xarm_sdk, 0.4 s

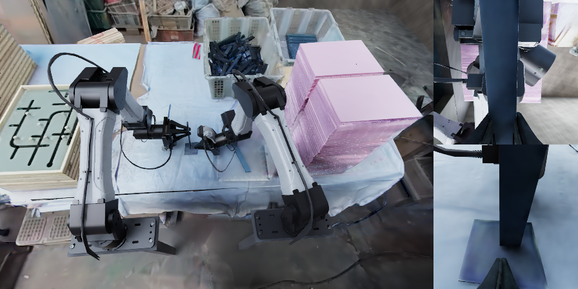R 356 24 13, -3 90 -44, 100 3 0, 0. L 368 59 118, -1 -100 -4, 100 -1 -4, 17. Camera -74 0 768, 50 -7 -86, -7 -100 4
right.set_servo_cartesian([356.1, 23.5, 13.4, -179.4, -63.9, 90.9])
right.set_gripper_position(0)
left.set_servo_cartesian([368.2, 59.2, 118.2, -132.4, 86.9, 137.2])
left.set_gripper_position(148)

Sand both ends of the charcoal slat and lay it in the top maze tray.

right.set_servo_cartesian([355.1, 14.7, -3.9, -177.8, -59.6, 87.0])
left.set_servo_cartesian([346.0, 55.5, 105.9, -175.4, 84.5, 93.5])
left.set_gripper_position(0)
